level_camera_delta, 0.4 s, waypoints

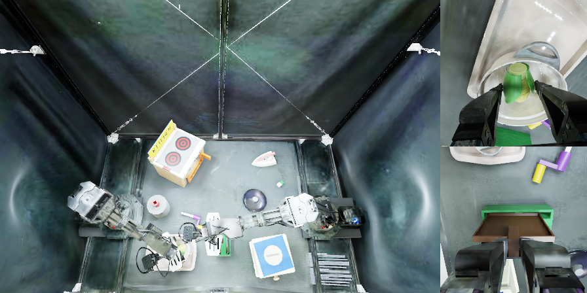R 3 1066 115, 8 100 0, 0 0 100, 12. L -178 1189 64, 1 100 0, -48 1 88, 49. Camera 1231, 1 90 44, 100 -1 0

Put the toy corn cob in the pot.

R500508501499499501488 L500500500500500500493
